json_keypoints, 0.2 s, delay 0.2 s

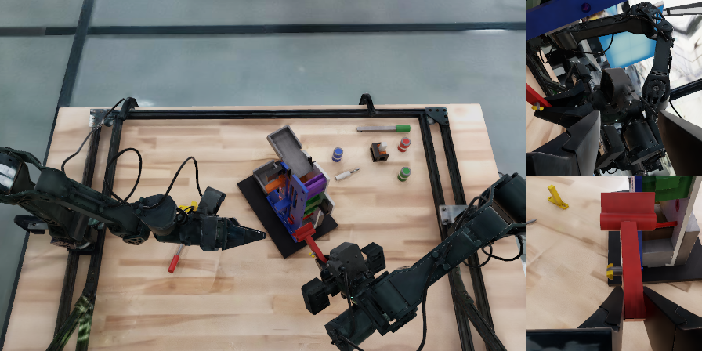R -86 -105 146, 60 49 -63, 52 -84 -16, 12. L -65 28 257, -11 -99 6, -33 10 94, 39. Camera -310 11 1041, 43 1 -90, 0 -100 -1
{"right": {"points": [-158.8, -163.6, 221.4, -94.5, -91.6, 148.4, -78.1, -118.3, 143.4]}, "left": {"points": [-52.3, 147.3, 248.9, -74.9, 31.1, 284.0, -55.7, 25.5, 229.0]}}

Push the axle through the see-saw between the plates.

{"right": {"points": [-152.8, -167.8, 206.8, -82.6, -108.8, 128.7, -72.6, -126.0, 127.2]}, "left": {"points": [-62.7, 141.7, 240.3, -85.9, 22.7, 263.6, -68.8, 22.7, 208.2]}}
